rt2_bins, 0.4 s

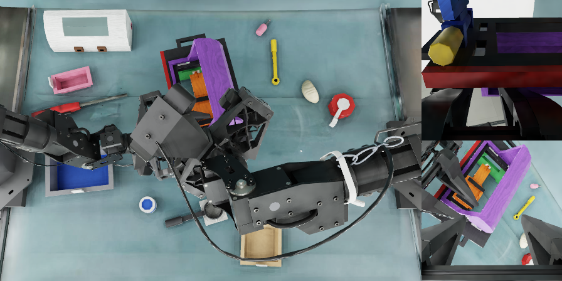R 18 -1 266, 68 17 -71, 65 -59 48, 60. L 37 15 162, 25 -97 2, 97 25 -1, 24. Camera -155 2 783, 26 0 -97, 1 -100 0

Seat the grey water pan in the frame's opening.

0 128 128 128 128 128 128 21 119 156 132 155 95 115 155
